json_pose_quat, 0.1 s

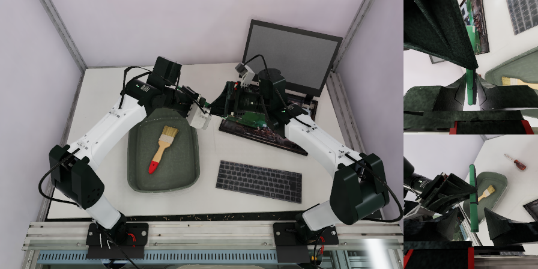R 322 -16 268, 39 88 -26, 52 -45 -72, 71. L 350 25 260, 23 -73 -64, -60 41 -69, 23. Camera -181 -3 958, 51 3 -86, 0 -100 -3
{"right": {"position": [0.322, -0.016, 0.268], "rotation": [0.511, -0.785, -0.120, -0.328], "gripper": 0.071}, "left": {"position": [0.350, 0.025, 0.260], "rotation": [0.035, 0.338, -0.840, 0.422], "gripper": 0.023}}

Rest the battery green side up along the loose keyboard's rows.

{"right": {"position": [0.323, -0.017, 0.265], "rotation": [0.508, -0.789, -0.119, -0.324], "gripper": 0.072}, "left": {"position": [0.353, 0.024, 0.270], "rotation": [0.023, 0.330, -0.836, 0.437], "gripper": 0.000}}
